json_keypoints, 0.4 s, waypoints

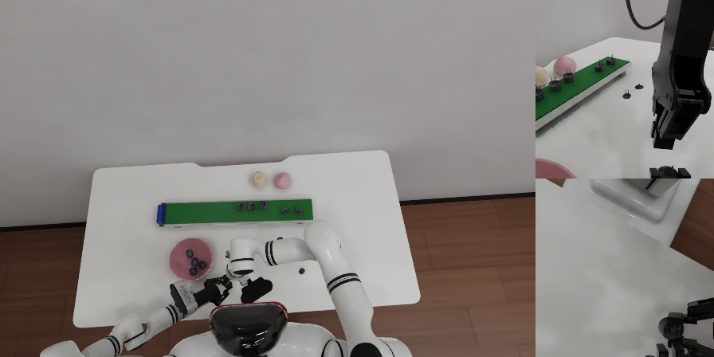R 242 76 97, 2 19 -98, -47 87 16, 9. L 222 98 60, 41 -75 -53, -88 -48 0, 23. Camera 65 -43 1296, 40 -2 -92, -8 -100 -1
{"right": {"points": [239.7, 53.6, 215.0, 248.5, 63.5, 94.9, 234.7, 88.8, 99.5]}, "left": {"points": [173.7, 188.0, 123.0, 203.5, 88.0, 60.0, 241.4, 108.5, 60.0]}}

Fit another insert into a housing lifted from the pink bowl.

{"right": {"points": [247.3, 49.9, 217.1, 255.9, 59.8, 97.0, 242.5, 85.0, 101.6]}, "left": {"points": [173.7, 188.1, 122.9, 206.0, 89.3, 60.0, 238.9, 107.1, 60.0]}}
